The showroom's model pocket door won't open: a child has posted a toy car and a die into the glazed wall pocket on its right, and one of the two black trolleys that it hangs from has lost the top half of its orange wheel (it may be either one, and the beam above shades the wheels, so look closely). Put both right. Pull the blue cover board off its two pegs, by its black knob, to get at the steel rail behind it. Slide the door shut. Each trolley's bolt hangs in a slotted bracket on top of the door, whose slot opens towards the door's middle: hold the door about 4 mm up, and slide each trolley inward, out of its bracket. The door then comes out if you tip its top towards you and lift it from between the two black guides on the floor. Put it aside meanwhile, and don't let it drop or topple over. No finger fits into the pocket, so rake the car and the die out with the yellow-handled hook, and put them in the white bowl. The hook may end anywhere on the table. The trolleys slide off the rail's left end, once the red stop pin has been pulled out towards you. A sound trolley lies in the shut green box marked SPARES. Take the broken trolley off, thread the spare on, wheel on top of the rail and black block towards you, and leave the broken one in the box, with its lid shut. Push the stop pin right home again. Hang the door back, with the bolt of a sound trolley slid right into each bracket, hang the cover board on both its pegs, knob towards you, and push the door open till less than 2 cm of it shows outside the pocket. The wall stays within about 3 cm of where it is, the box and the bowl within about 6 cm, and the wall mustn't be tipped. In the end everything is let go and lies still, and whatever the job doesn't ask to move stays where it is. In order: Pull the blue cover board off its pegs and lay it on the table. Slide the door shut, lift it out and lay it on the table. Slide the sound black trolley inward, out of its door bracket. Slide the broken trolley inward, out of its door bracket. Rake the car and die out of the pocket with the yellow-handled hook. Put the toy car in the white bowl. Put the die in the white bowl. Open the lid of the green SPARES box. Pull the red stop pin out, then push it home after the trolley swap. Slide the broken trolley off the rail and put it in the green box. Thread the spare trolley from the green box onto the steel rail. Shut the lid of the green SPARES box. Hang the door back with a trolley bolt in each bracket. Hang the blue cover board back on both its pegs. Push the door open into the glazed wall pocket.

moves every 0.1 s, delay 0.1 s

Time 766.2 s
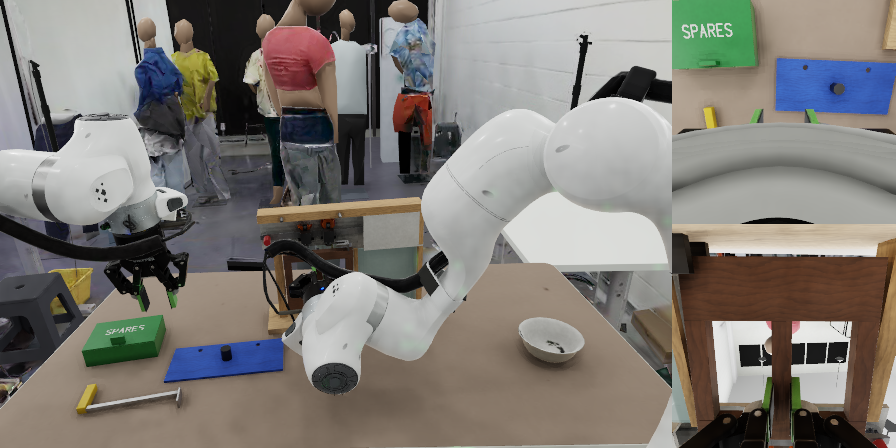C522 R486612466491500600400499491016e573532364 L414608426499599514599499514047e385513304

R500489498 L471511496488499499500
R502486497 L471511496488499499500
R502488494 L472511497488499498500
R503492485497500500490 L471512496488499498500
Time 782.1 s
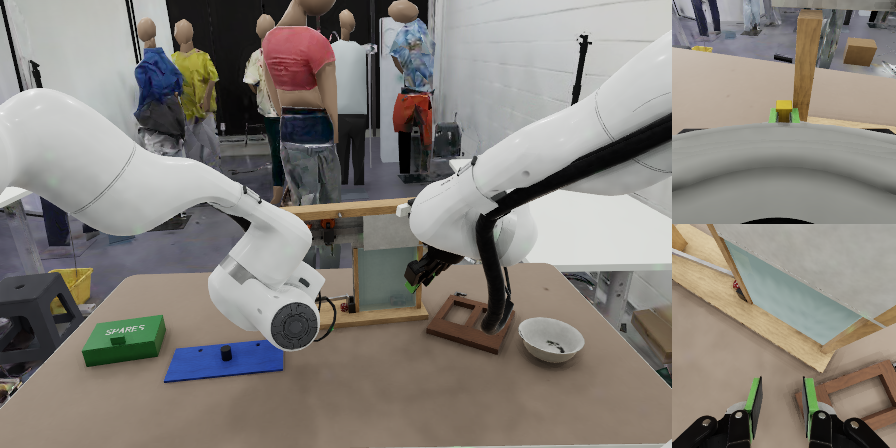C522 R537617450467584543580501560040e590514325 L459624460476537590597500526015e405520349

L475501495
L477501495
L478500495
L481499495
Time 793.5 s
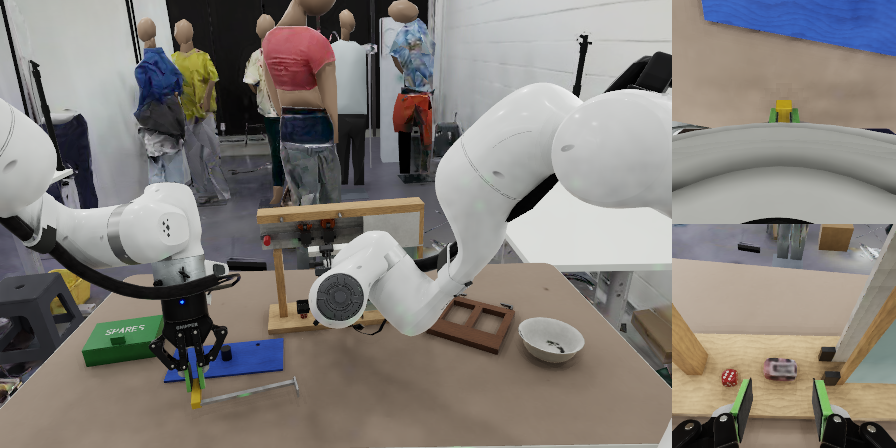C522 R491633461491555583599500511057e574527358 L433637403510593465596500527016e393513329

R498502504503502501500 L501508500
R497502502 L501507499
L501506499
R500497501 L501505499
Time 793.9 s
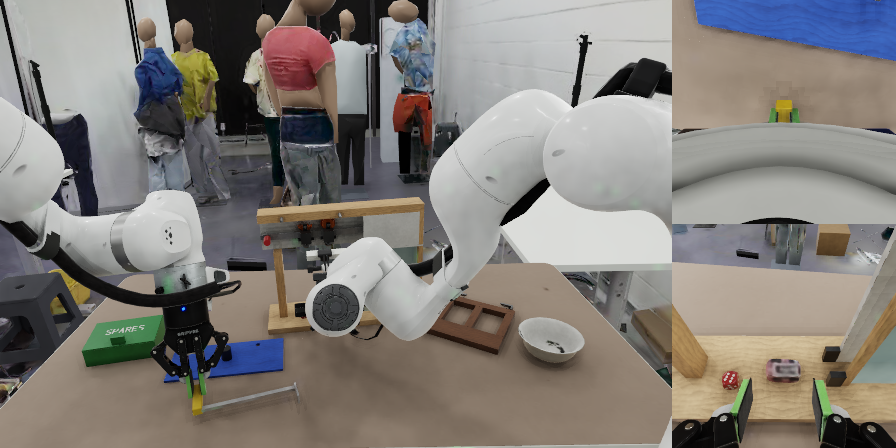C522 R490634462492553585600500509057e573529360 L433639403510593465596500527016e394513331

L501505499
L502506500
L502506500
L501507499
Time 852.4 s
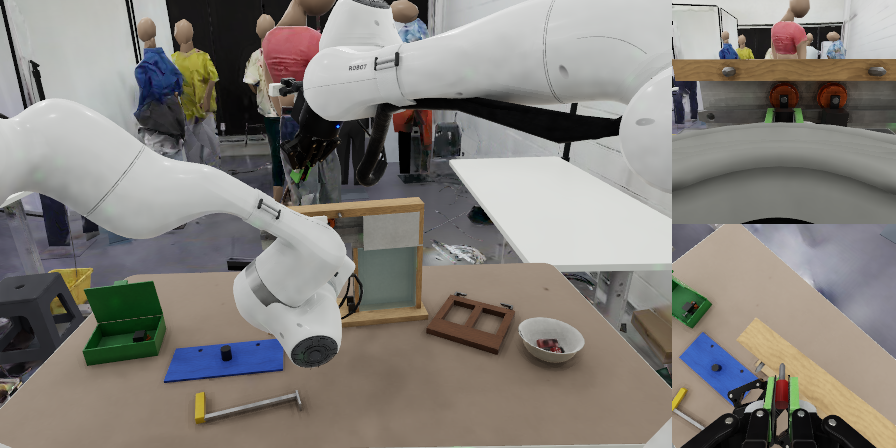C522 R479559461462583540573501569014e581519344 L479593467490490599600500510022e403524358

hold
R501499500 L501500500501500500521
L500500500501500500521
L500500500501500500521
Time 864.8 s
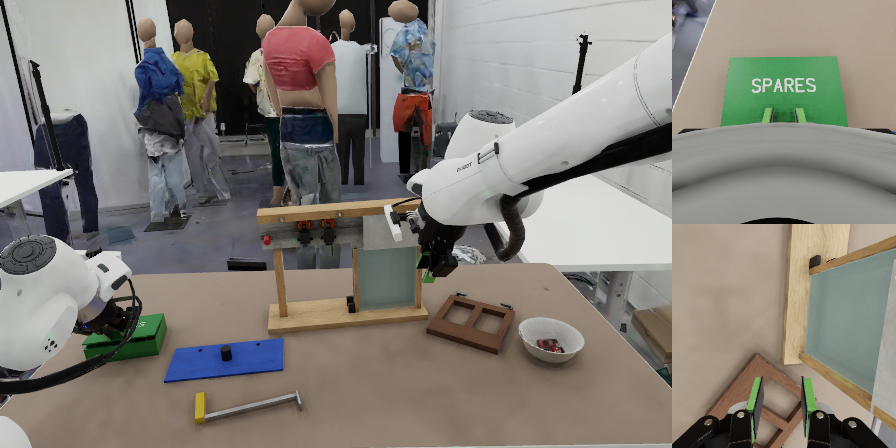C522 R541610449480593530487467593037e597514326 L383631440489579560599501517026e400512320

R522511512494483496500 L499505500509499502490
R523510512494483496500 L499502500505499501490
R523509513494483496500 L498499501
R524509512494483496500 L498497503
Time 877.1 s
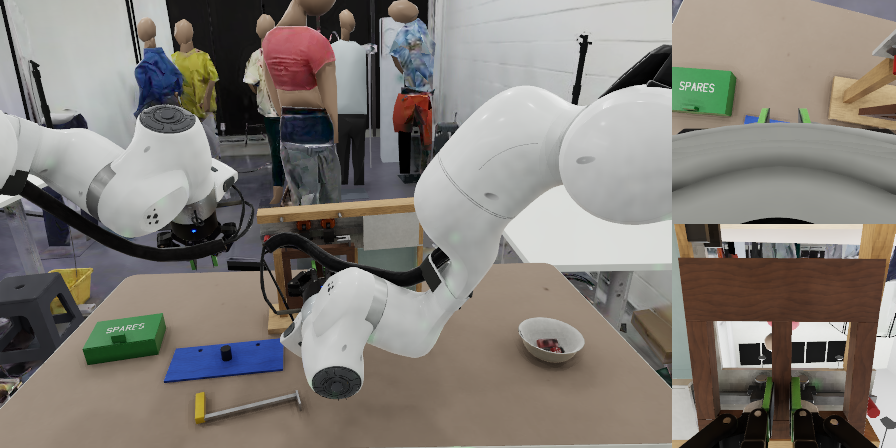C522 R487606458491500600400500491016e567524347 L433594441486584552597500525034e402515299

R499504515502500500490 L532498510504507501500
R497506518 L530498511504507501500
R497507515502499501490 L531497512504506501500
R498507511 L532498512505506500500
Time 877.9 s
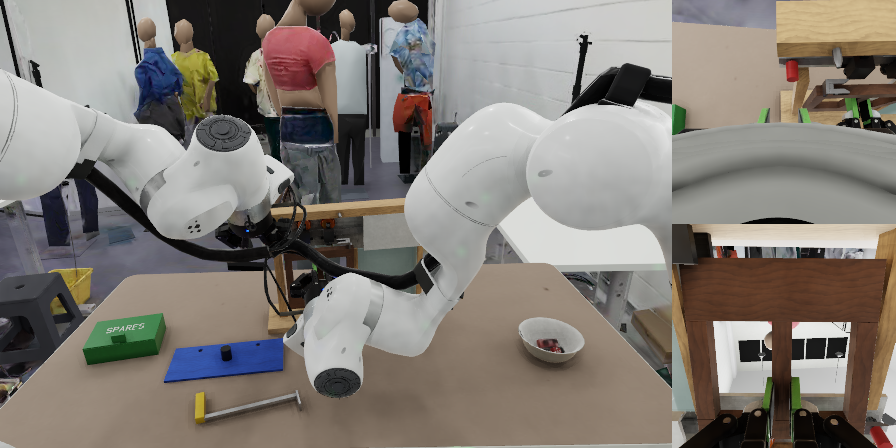C522 R487611465490497599400499490016e564528353 L460592450495576564600500507034e405513311

R498505504498500500490 L526498514507501501500
R498502506496500499490 L524499513506501501500
R498500505496500499490 L513498508504500500500
R500500505496500500490 L510499506503500500500
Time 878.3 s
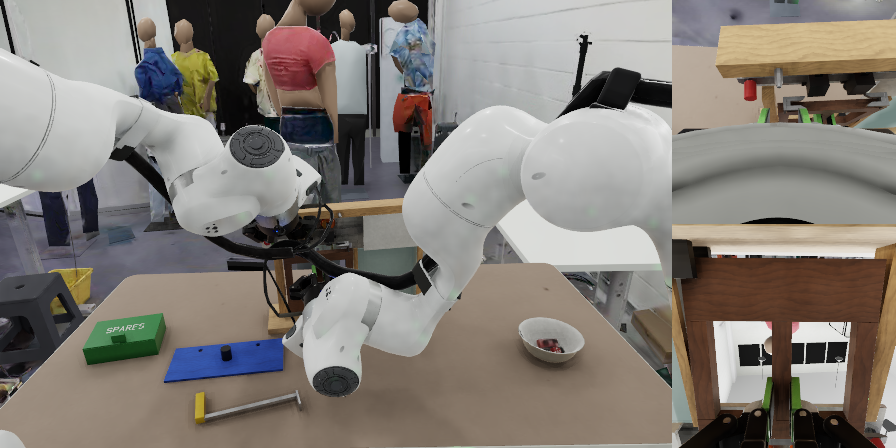C522 R486613466490500600400500490016e564529354 L471592455497570571600500504034e407514319

R500502505495500500490 L510499506503501501500
R499501504496500500490 L510499505
R499499505496500500490 L506500504502500500500
R499502504495500499490 L506498504
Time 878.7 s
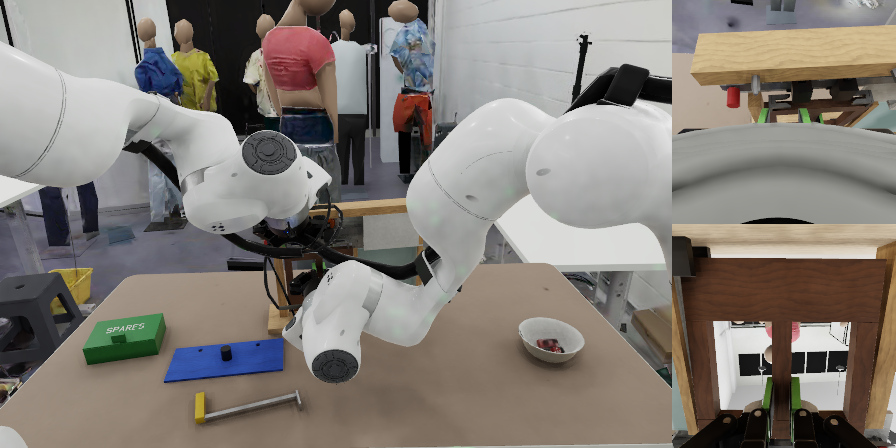C522 R486613468491506599400499491016e565528354 L474591457498568573600500503034e407514323

R499501504496500499490 L507499502
R500500505496500500490 L504500504502500501500
R499501504495500500490 L504499504
R499500504496500500490 L505500502
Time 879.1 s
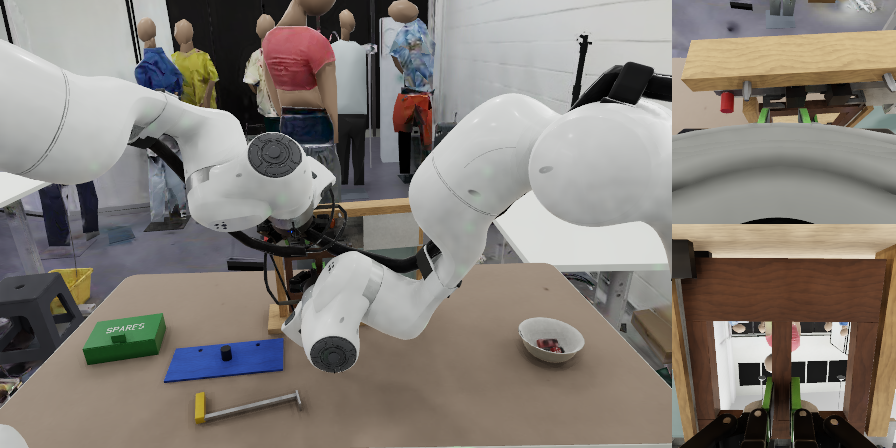C522 R486613469491512599400499491016e566528354 L477591458498566575600500503034e406514326

R500499502 L504499503501499500500
R500502499 L504499503502500500500
L506499503
L506499503502500500500
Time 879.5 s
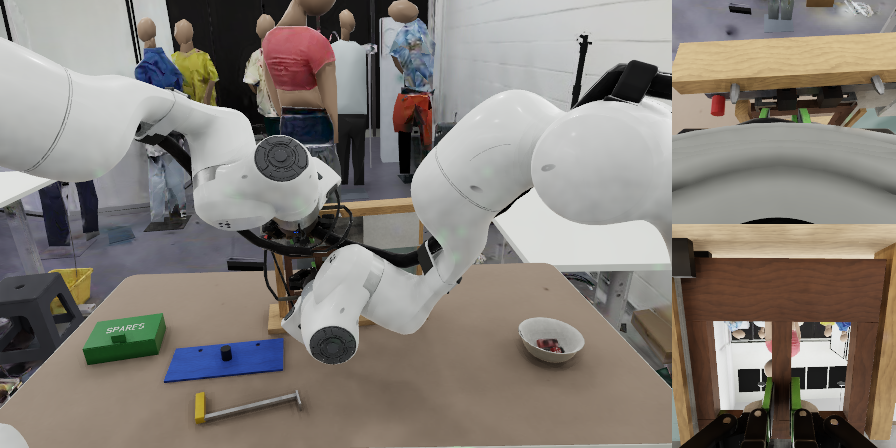C522 R486613470491514599400499491016e567528354 L479591459498565576600500502034e405514329

L504500503
L501500501
hold
hold
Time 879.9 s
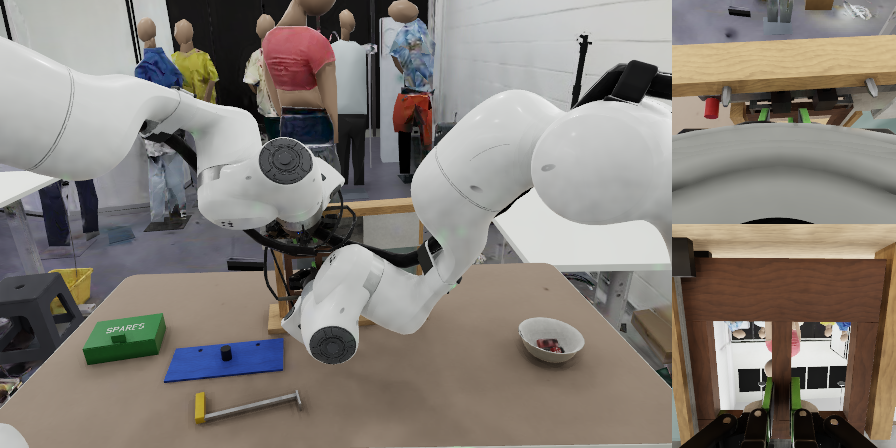C522 R486613470491514599400499491016e567528354 L480591460498564577600500502034e404514332

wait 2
L499503504
L498507508
L499511513
L499512516
L497508511
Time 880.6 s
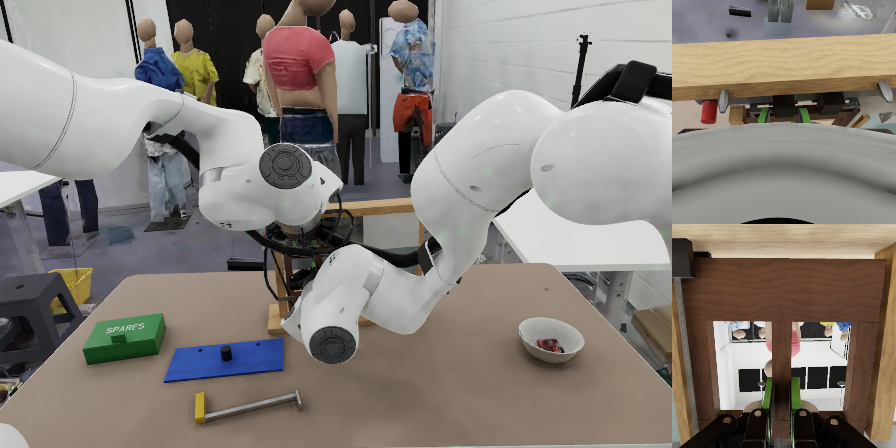C522 R486613470491514599400499491016e566528354 L479594464498564577600500502034e402515336

L495504505
L490499500
L487500499
L484501499
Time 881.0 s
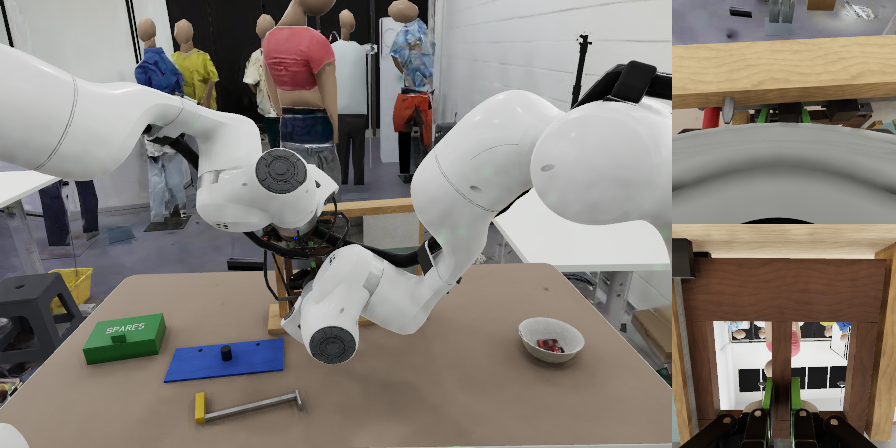C522 R486613470491514599400499491016e566528354 L476596466498564577600500503034e401515338

L485500498
L489499497
L493498497
L499494491
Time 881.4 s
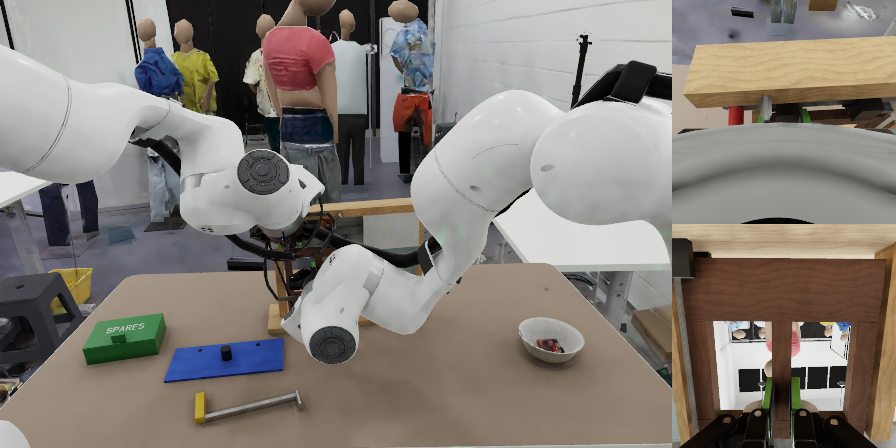C522 R486613470491514599400499491016e566528354 L471595465498564577600500503034e403514332

L502489486
L506488486
L510493490
L519499499
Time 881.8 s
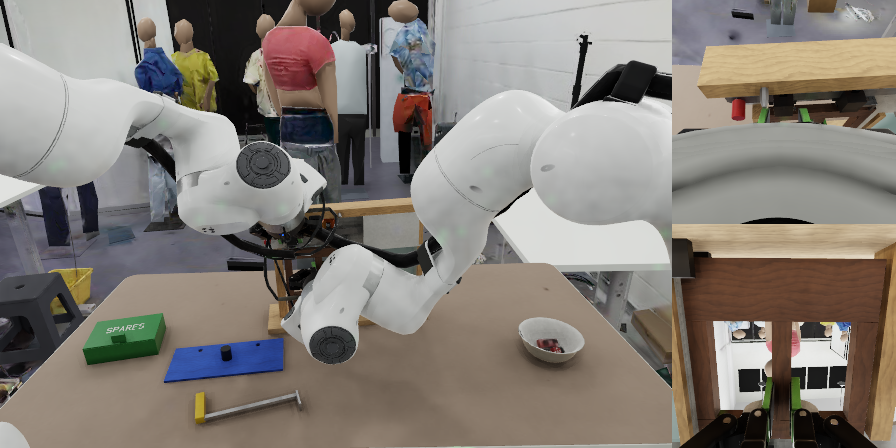C522 R486613470491514599400499491016e566528354 L473591460498563577600500502034e406514326

L527500504
L534500506
L534500506
L530501505
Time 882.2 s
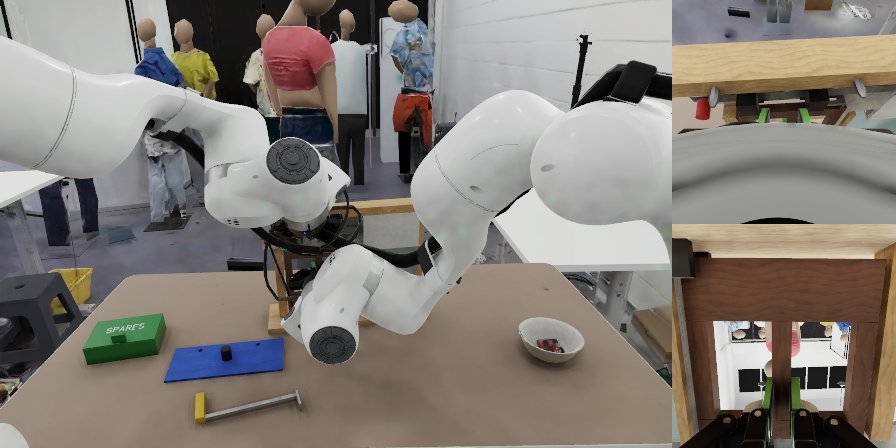C522 R486613470491514599400499491016e566528354 L484591461498564577600500502034e403515336

L525500505
L512504509
L503509513
L499512515
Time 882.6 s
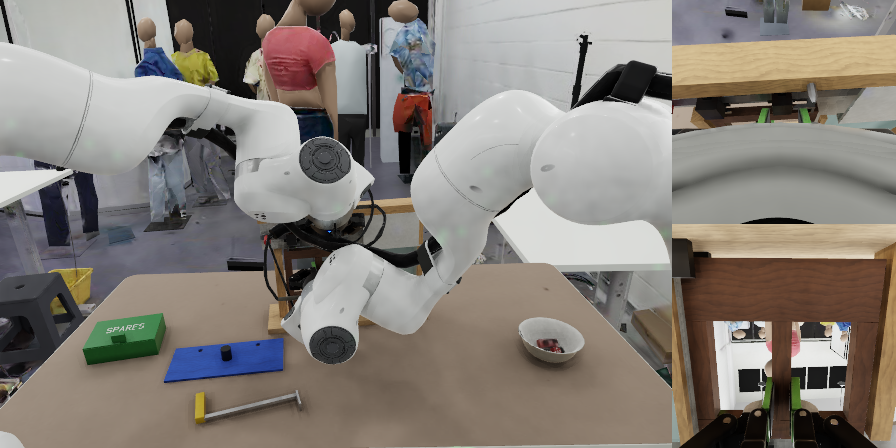C522 R486613470491514599400499491016e566528354 L492593463498564577600500503034e401519348

L502510513
L508504508
L511501504
L514499502
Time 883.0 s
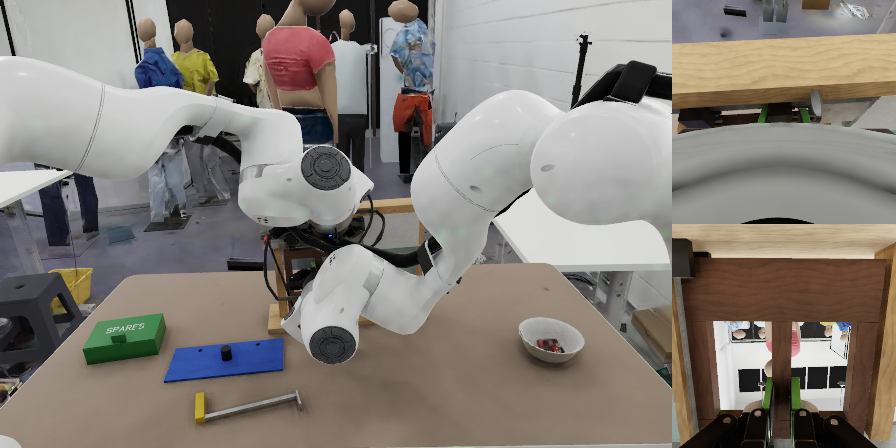C522 R486613470491514599400499491016e566528354 L494596467498564577600500502034e400522355

L514500503
L514501503
L513501503
L508498499
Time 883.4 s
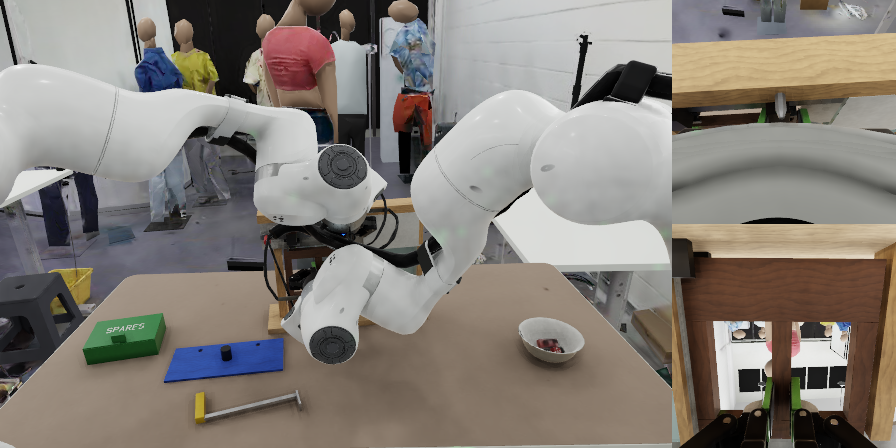C522 R486613470491514599400499491016e566528354 L499596468498564577600500502034e402524358

L504495496
L500490489
L498487484
L490489485
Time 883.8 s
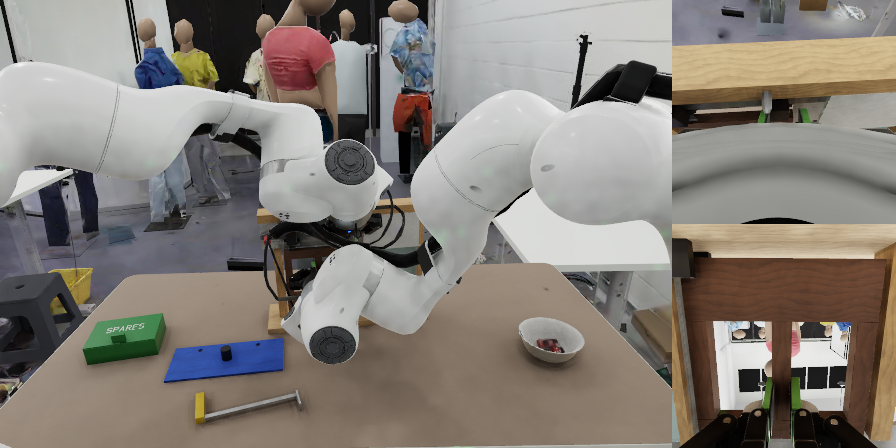C522 R486613470491514599400499491016e566528354 L501593465498564577600500502034e403523357

L484494490
R500501500 L475498492
R500502500501499499490 L470498489499500500500
R500503500 L467500485497500500500
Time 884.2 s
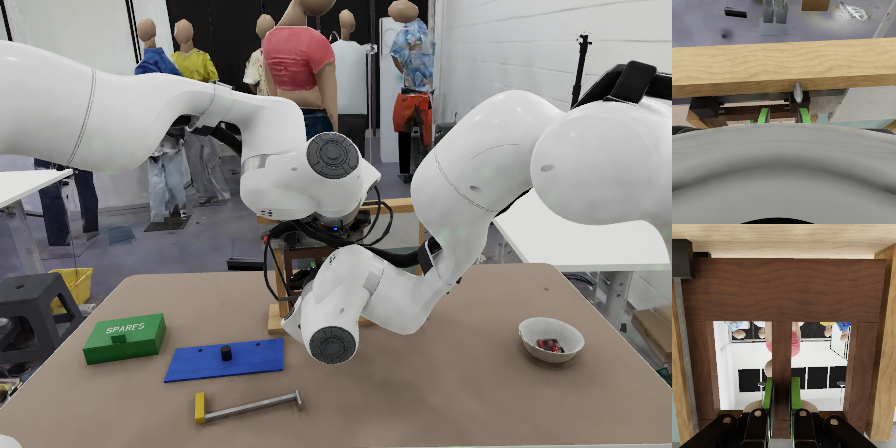C522 R486613470491514599400499491016e566528354 L494590461498564577600500503034e402518345

R501503500 L468504484495500500500
L468507485494500500500
L468507485494500500500
L469507485495500499500
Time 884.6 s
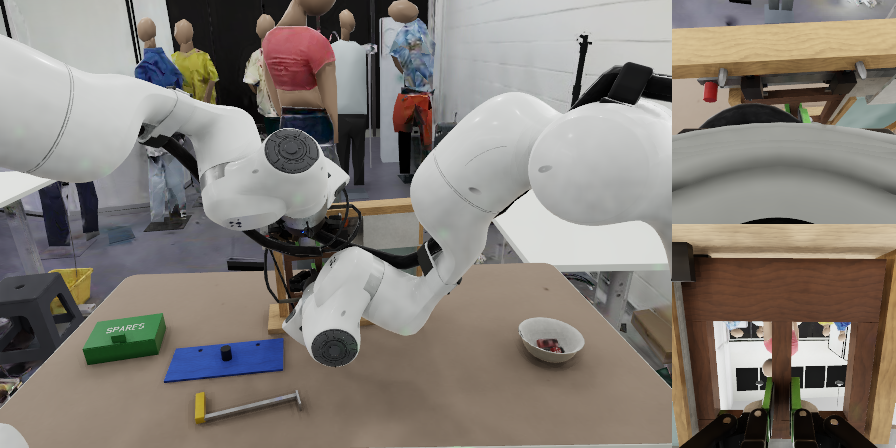C522 R486614470490513599401500490016e566528355 L480592454497569572600501503034e407514325

L470507485495500499500
L469508485494500500500
L469507485494500500500
L470507484494500499500
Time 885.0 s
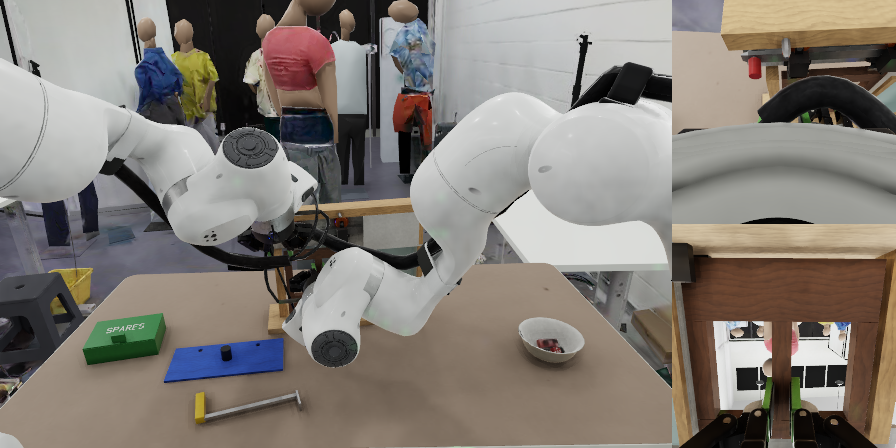C522 R486614470490513599401500490016e566528355 L467595449497575566600501504034e408514313

L470508484494500499500
L471512485491500499500
L472515486489500500500
L478522488485500499500
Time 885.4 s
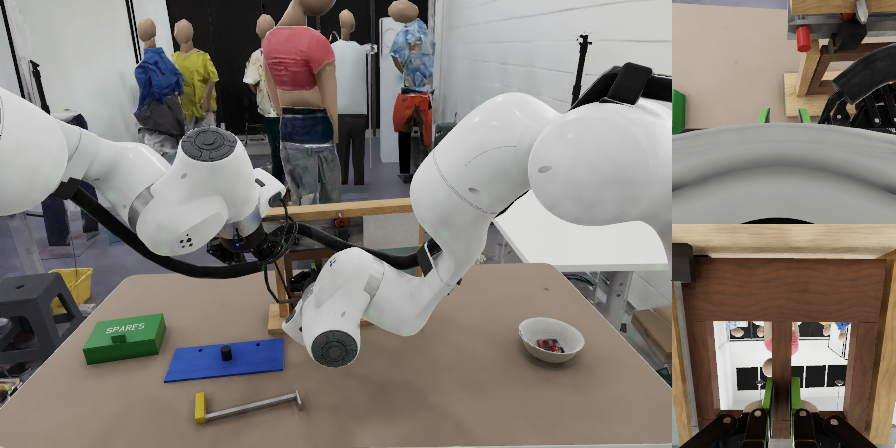C522 R486614470490513599400500490016e566528355 L454599442497582558600500505034e404514307

L482525491483499498500
L486529492481499498500
L486529494481499499500
L487528492481499499500
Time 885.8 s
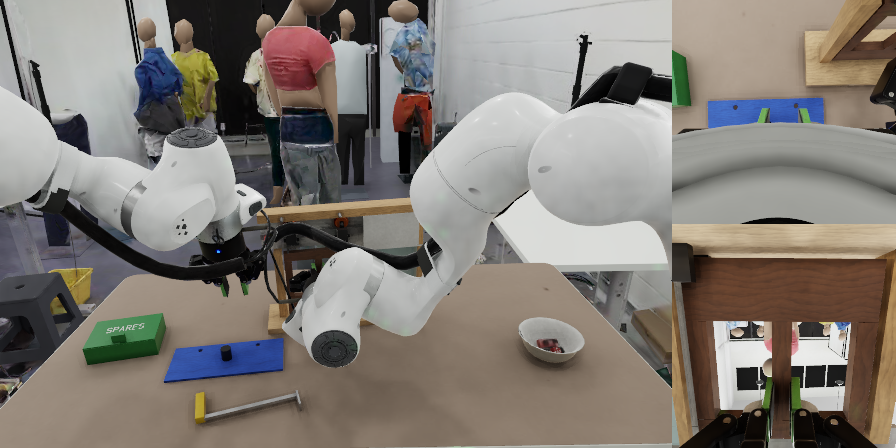C522 R486614470490513599400500490016e566528355 L446611438498594535600500507034e400513313

L487528493481499498500
L488524494483499498500
L490521495485499499500
L495510497492500500500
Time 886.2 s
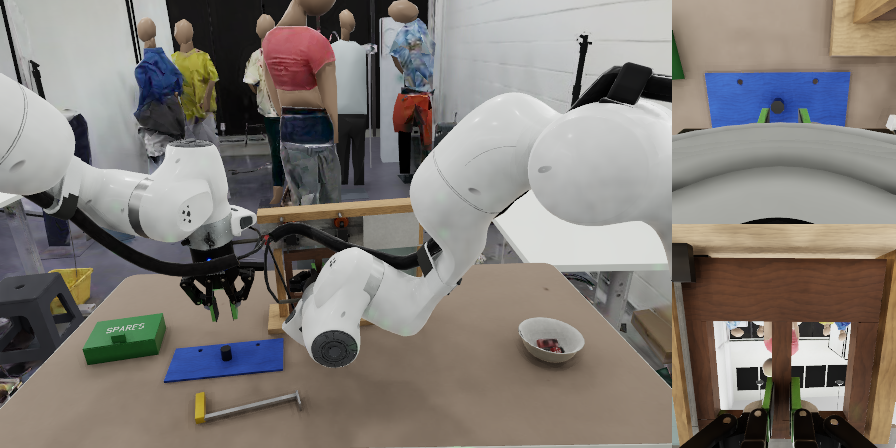C522 R486614470490513599400500490016e566528355 L440622435499600510600500509034e399513325

L497508499496500500500
L497511498496500500500
L497516498496500500500
L499514502
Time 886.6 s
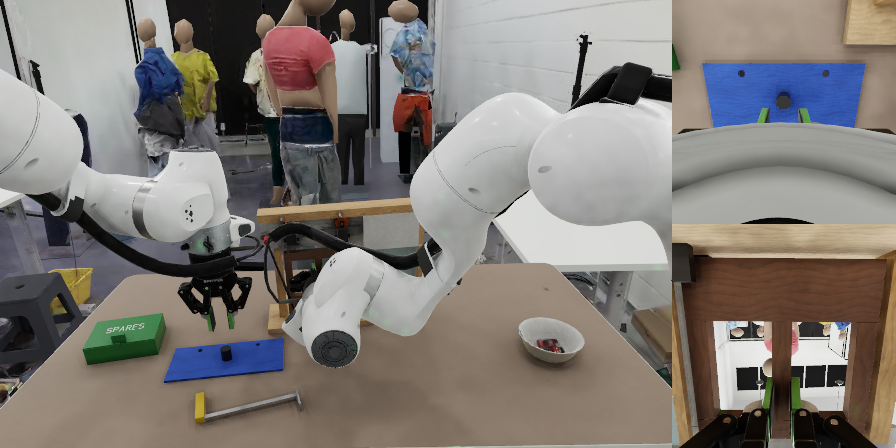C522 R486614470490513599400500490016e566528355 L438627434499600502600500510034e398513330

L500506501
L499504500
L499506500
L500506500
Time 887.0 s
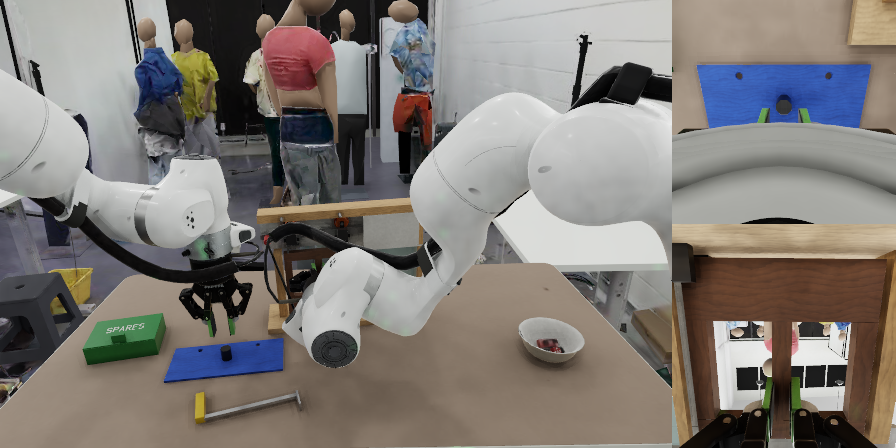C522 R486614470490513599400500490016e566528355 L438630434500600501600500510034e398514332

L500507500
L500506500
L500508500
L500509501
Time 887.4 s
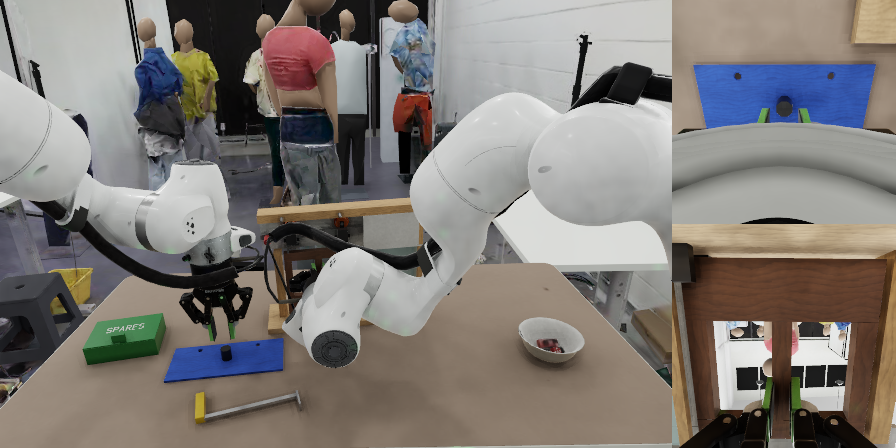C522 R486614470490513599401500490016e566528355 L438632434500600501600500510034e398514333

L500506501
L500502501
hold
hold
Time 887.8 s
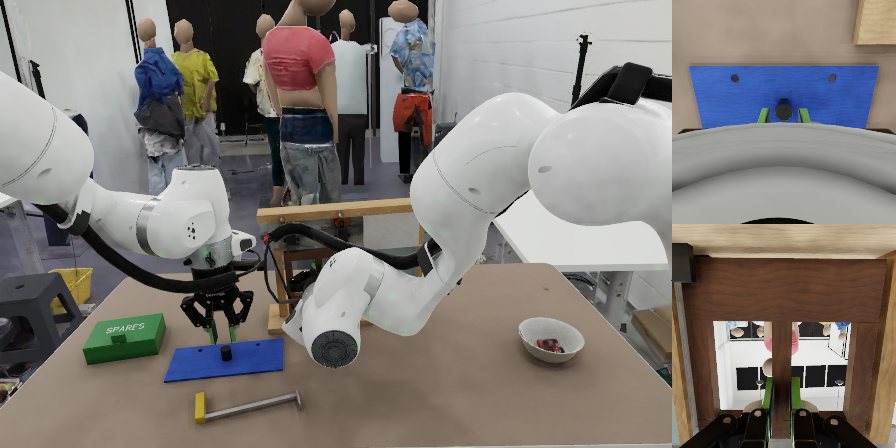C522 R486614470490513599400500490016e566528355 L438634434500600501600500510034e398514335

hold
hold
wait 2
R500500500500500500514 L500506499
R500500500500500500510 L500513500
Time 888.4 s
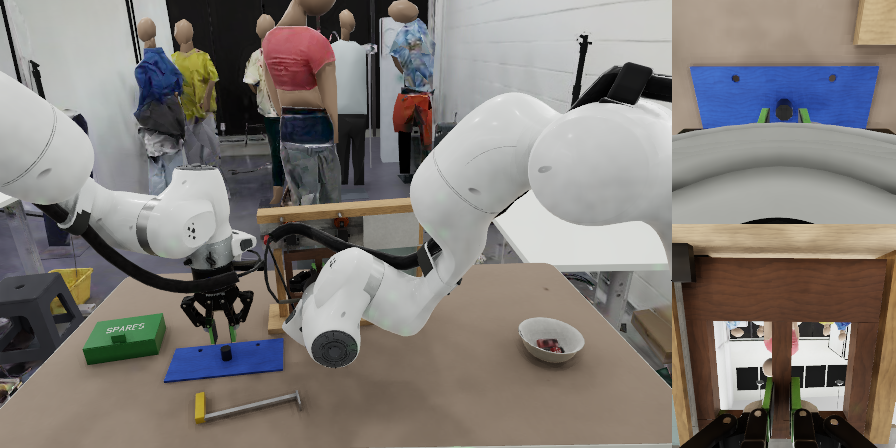C522 R486614470490513599401500490016e566528355 L438634434499600501600501510034e398514335

R500500500500500500510 L500515501
R499495503 L500513501
R506495503 L499508501
R515499502 L499508500
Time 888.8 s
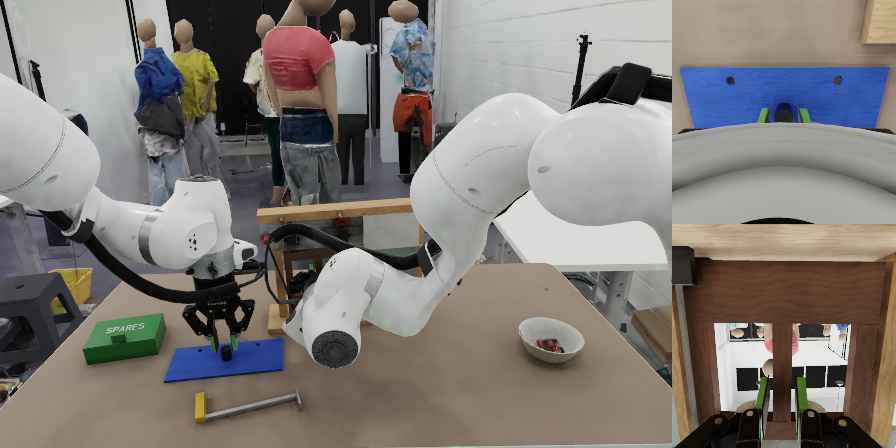C522 R486614470490513599400500490026e566528355 L438639434499600501600501510034e398515338

R520499501 L500508501
R519498501 L500508501
R515497501 L500507501
R514498501 L500507501
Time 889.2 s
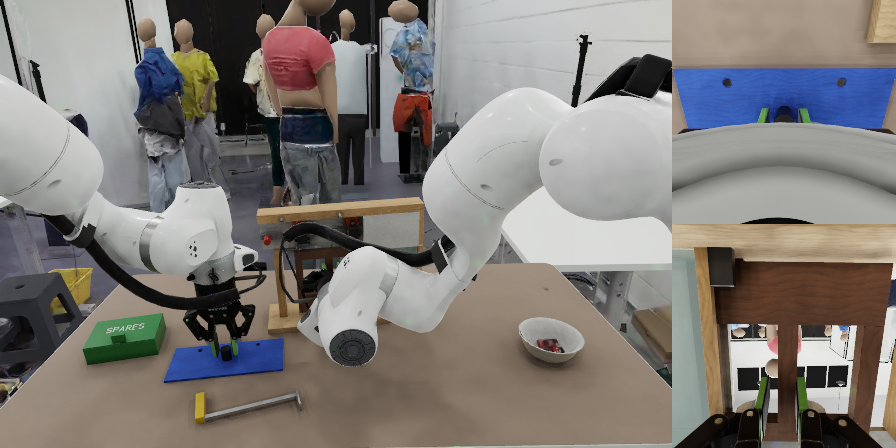C522 R494615471490513599400500490026e569526353 L438642434499600501600501510034e398515339

R508497496 L500504501
R502497491 L500502501
R499496487
R501496486
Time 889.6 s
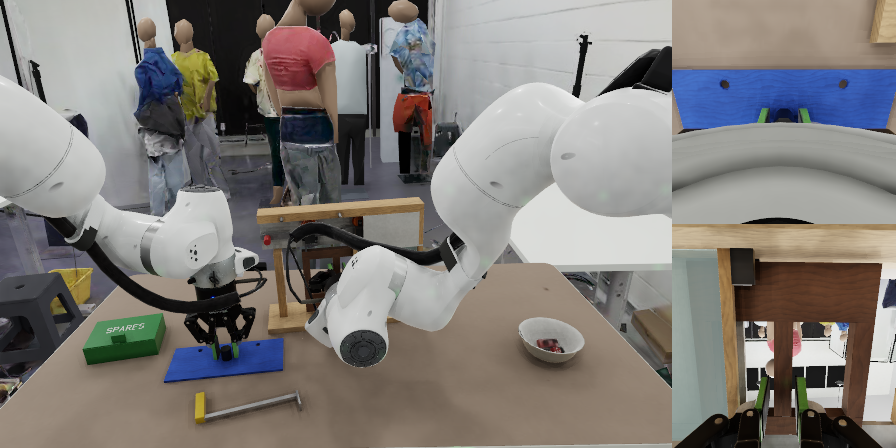C522 R496614469490513599401500490026e570525351 L438643434499600501600501510034e398516340

R503496488
R503496489
R503497492
R502497492
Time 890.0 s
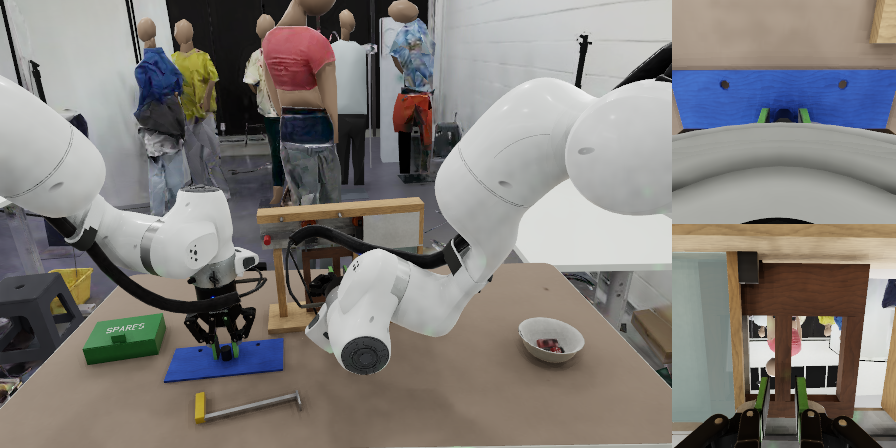C522 R497614464490513599401500490026e571523348 L438643434499600501600501510034e398516340

R501497493
R501497493
R502497493
R502497493
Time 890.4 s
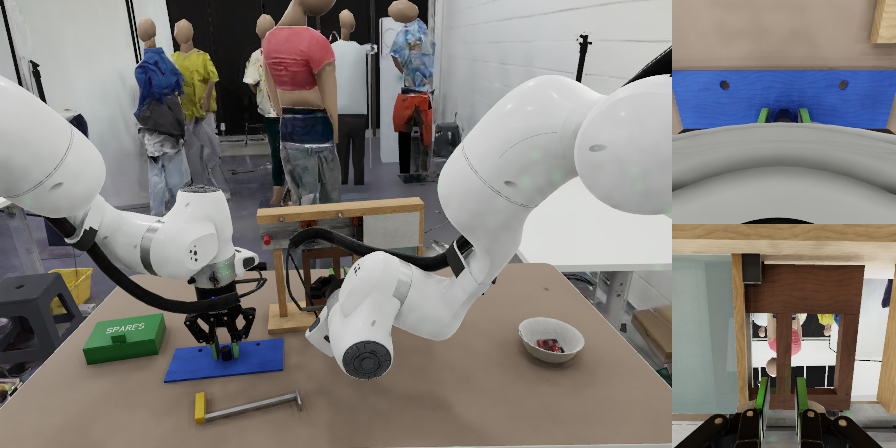C522 R497613461490513599401500490026e572522346 L438643434499600501600501510034e398516340

R502497496
R501498499
hold
hold
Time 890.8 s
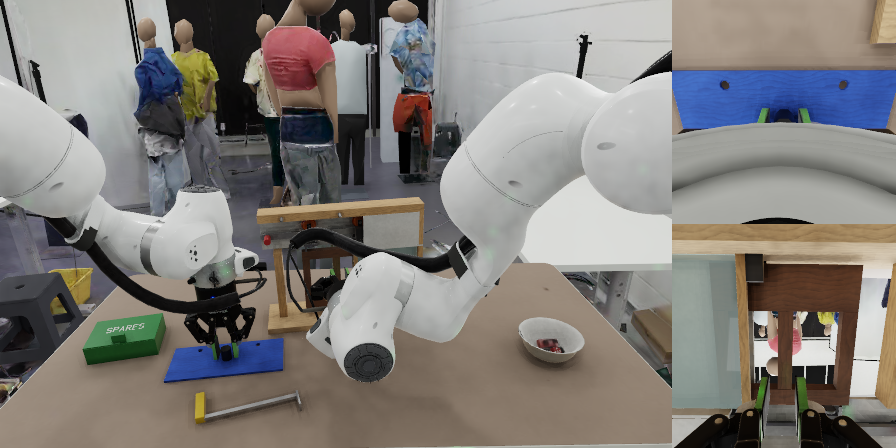C522 R498613460490513599401500490026e572522345 L438643434499600501600501510034e398516340

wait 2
R502498498499502505473 L500500500499500499466
R503498497498504509473 L500500500499500499466
R505497495497506512477 L500500500500500500470
R507498494497507514486 L500499500500500500479
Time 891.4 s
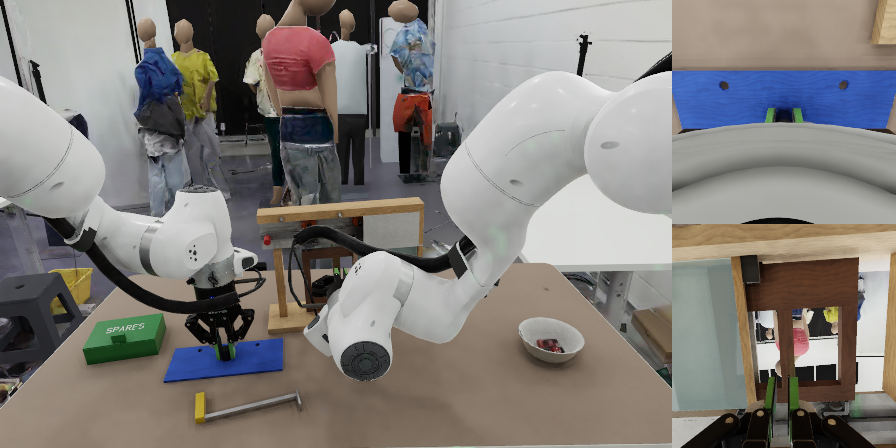C522 R499612459493515599401490494009e573521345 L438644434500600501600500510021e398516341

R508497494497508515500 L500499499500500500480
R508497494496508516500 L500499499500500500480
R507497494496507516500
R507498494496507515500
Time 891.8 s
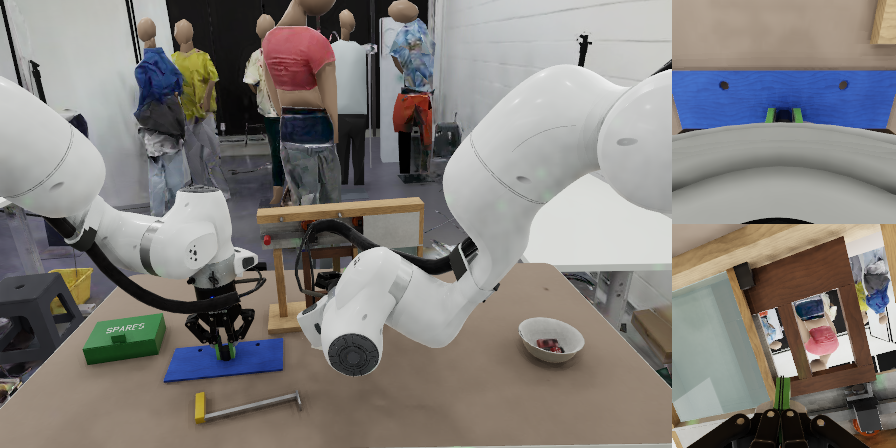C522 R502611457500519598406467507000e574520342 L438643434500600501600500510021e398516341

R508499494496508515500
R506498494496508516500
R506497494496507516500
R507498494496507516500
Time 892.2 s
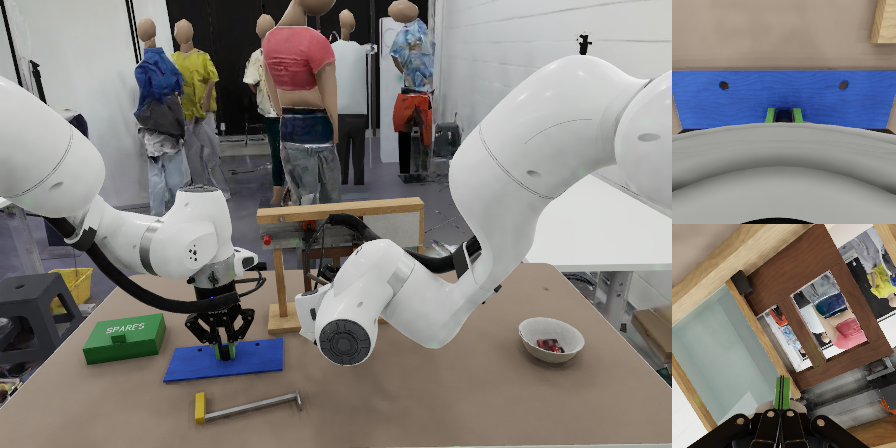C522 R504611455506525597418446519000e575519340 L438643434500600501600500510021e398516340

R508498494496507516500
R507498493496507515500
R507497494496508515500
R507497494496508516500
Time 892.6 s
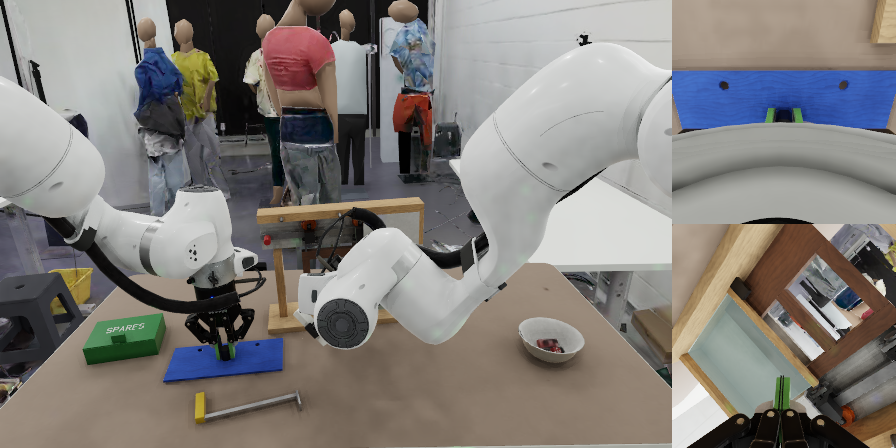C522 R508610453510533594436430531000e577517336 L438643434500600501600500510021e398516340

R508496496496508516500
R510495497495508515500
R511493498494508514500
R511492498494508515500
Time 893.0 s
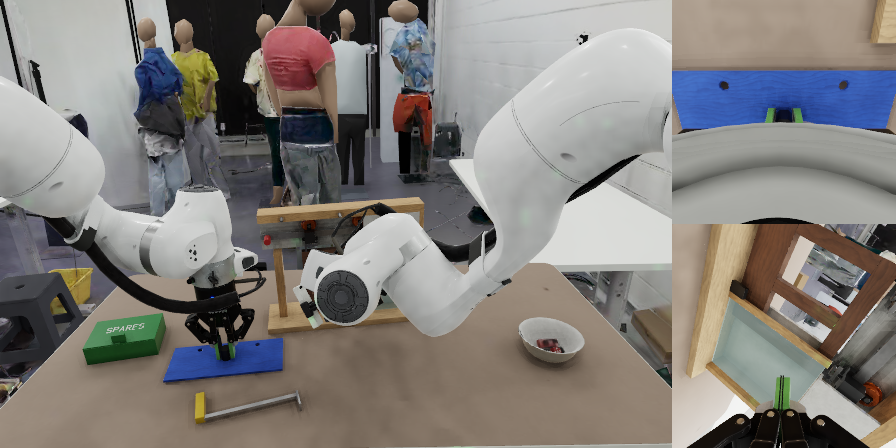C522 R511608451513541590459420543000e580516333 L438643434500600501600500510021e398515340

R512492498494508515500 L500488500
R512493498494508515500 L500476500
R511493498494508514500 L505466500503499501490
R510493498494508514500 L511466500506498501490
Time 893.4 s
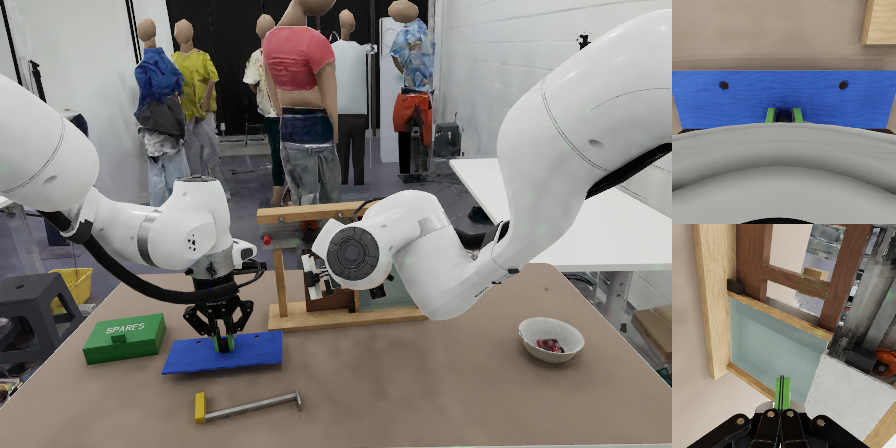C522 R516605451514552584484417554000e584515328 L438637434500600502600500510021e399515336

R506496498497505508500 L510482499504499501490
R507496499497505509500 L513488500507498502490
R509496498495507513500 L520488503512496503490
R512491499494508515500 L529482501516496504490
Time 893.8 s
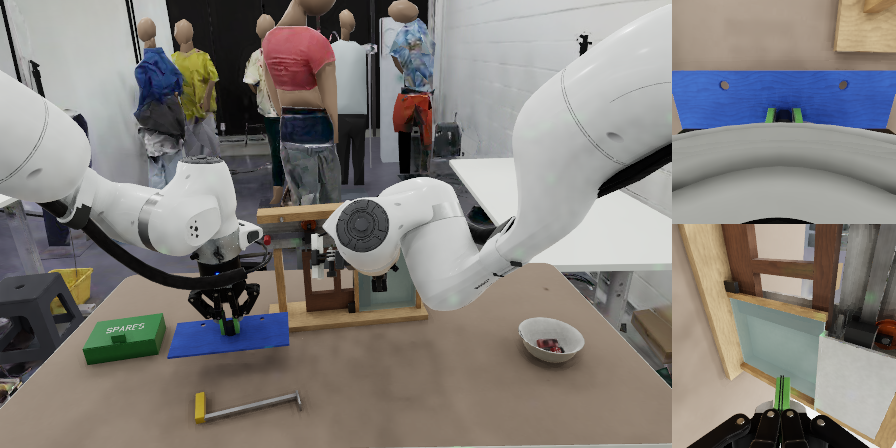C522 R519603450513559579503420559000e586514326 L444628435498599512599501513021e399513329

R512490498494508515500 L526480498515495505490
R510494497494508515500 L523482503515495504490
R510493499494508515500 L525483504515496504490
R511492498494508514500 L526482503515496504490
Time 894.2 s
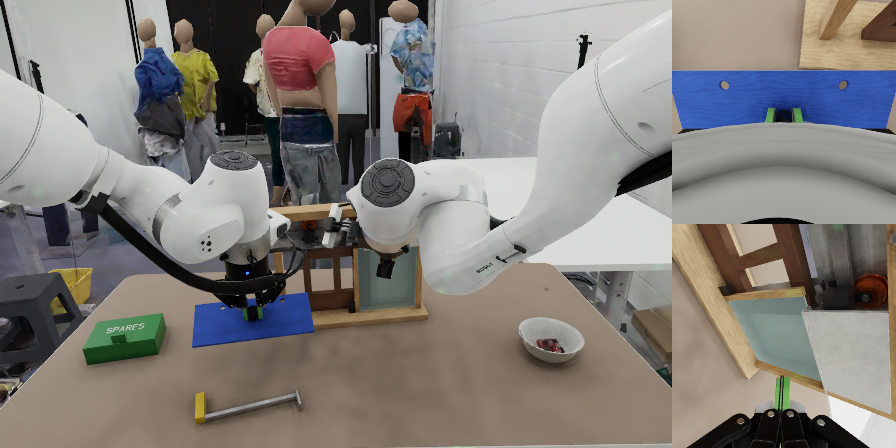C522 R524600450508568573530429564000e590514321 L456620435491594534598503519021e402513322

R510492498494508514500 L525480503515495504490
R510492497494508515500 L525480504516496503490
R510493498494507515500 L524480505517497503490
R510493498494507515500 L520483506518499503490
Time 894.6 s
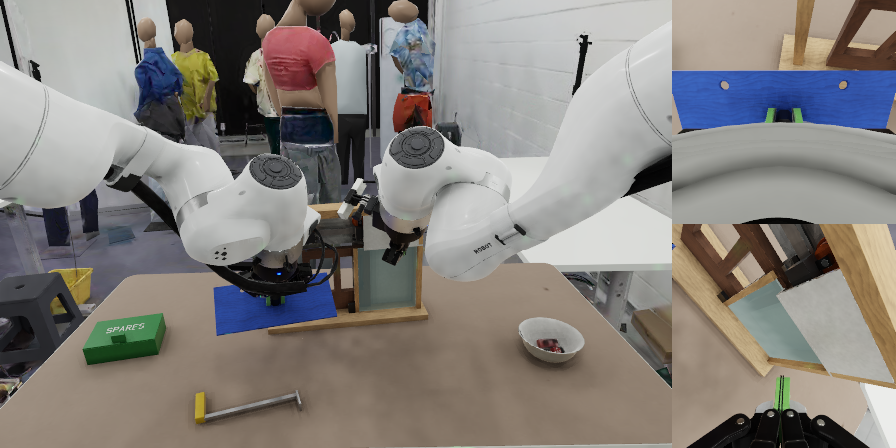C522 R529597450502575566553443563000e593513318 L467611435485583553597502525021e404513319

R510492498495508515500 L515484507518500504490
R507490496494507515500 L512486508518502503490
R505489495494506515500 L511486508519503503490
R498484492494504516500 L510486508519503502490
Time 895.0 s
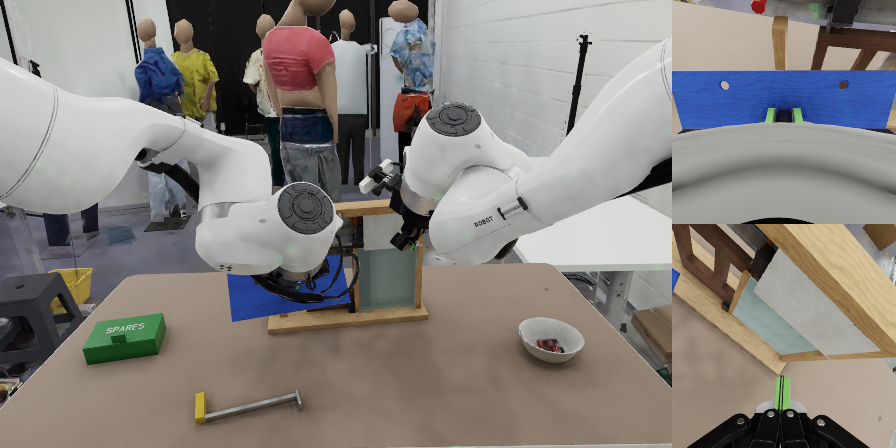C522 R533593449492580560571463560000e598513315 L473605438482566573597501523021e406513317

R493482490494503517500 L510487507518503502490
R489479488494501518500 L511486508518503503490
R490479489494501517500 L511487508518503502490
R491483491495501513500 L512487508518503502490
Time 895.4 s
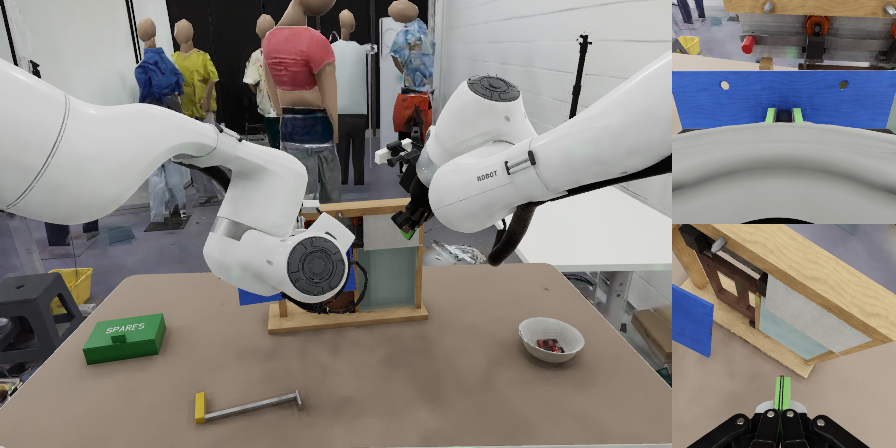C522 R530585446474580554581487558000e604514311 L477599440483543588598500519021e408514318

R492486493496500510500 L512486509518504502490
R495493497498500506500 L512486508518504502490
R499498499 L512487507518504502490
L510488507516503502490
